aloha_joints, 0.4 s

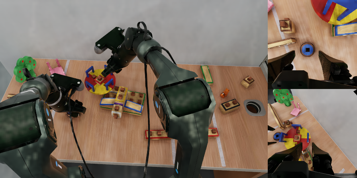R joints 21 106 -83 20 48 -44, 400 71 130, 28 41 -87, 82 -57 0, 27. L joints 21 88 -40 -15 37 47, 263 225 39, 24 -7 -97, -25 -97 1, 74. Camera -112 -31 712, 58 3 -81, 6 -100 0
[0.368, 1.537, -0.705, -0.255, 0.651, 0.825, 0.74, 0.362, 1.858, -1.444, 0.351, 0.835, -0.767, 0.27]

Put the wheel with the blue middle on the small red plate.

[0.350, 1.587, -0.686, -0.279, 0.577, 0.849, 0.73, 0.362, 1.858, -1.444, 0.351, 0.835, -0.767, 0.28]
